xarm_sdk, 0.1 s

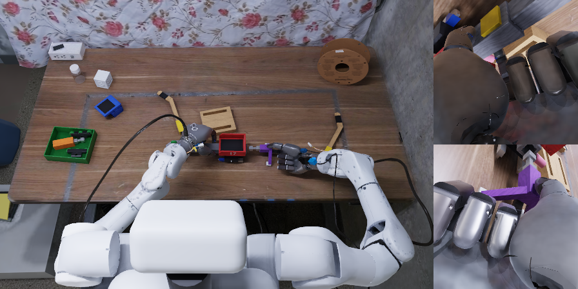R 501 -223 57, 24 97 -1, -1 2 100, 19, tips -51 -149 233, -50 -177 233, -23 -145 131, -4 -146 130, 13 -153 123. L 499 -18 55, 0 -27 -96, 100 2 -1, 26, tips -59 155 217, -61 192 217, -29 158 121, -10 158 117, 5 162 110. Camera -166 -42 1252, 50 1 -87, 1 -100 0
right.set_servo_cartesian([501.2, -223.4, 57.2, 90.7, 0.8, 166.3])
right.set_gripper_position(170)
right.move_thumb(-51.3, -148.9, 233.0)
right.move_index(-49.6, -177.4, 233.3)
right.move_middle(-23.5, -145.0, 131.4)
right.move_ring(-3.5, -146.0, 130.1)
right.move_little(12.9, -153.0, 123.2)
left.set_servo_cartesian([498.9, -18.3, 55.4, -179.5, 15.7, 91.5])
left.set_gripper_position(235)
left.move_thumb(-59.1, 154.7, 217.2)
left.move_index(-60.6, 191.8, 217.0)
left.move_middle(-28.5, 157.9, 121.0)
left.move_ring(-10.3, 158.1, 117.3)
left.move_little(4.6, 162.3, 110.1)

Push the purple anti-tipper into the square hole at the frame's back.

right.set_servo_cartesian([501.1, -223.3, 57.1, 90.7, 0.7, 166.3])
right.set_gripper_position(0)
right.move_thumb(-51.3, -148.8, 233.0)
right.move_index(-49.5, -177.3, 233.3)
right.move_little(12.9, -153.2, 123.1)
left.set_servo_cartesian([499.1, -18.7, 55.3, -179.6, 15.6, 91.4])
left.set_gripper_position(0)
left.move_ring(-10.3, 158.2, 117.2)
